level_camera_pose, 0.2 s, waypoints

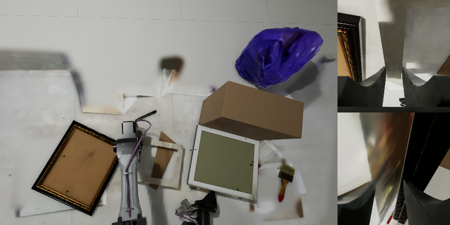R 320 866 -230, 20 49 85, 7 -87 49, 41. L -64 843 -61, 1 99 -11, 98 -3 -20, 24. Camera 893, 13 97 19, 99 -13 0
R580716192520549585507413549041 L484711235501599489598497480024

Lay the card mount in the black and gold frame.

R581719194519565574514424563047 L469703229500600496600500503012
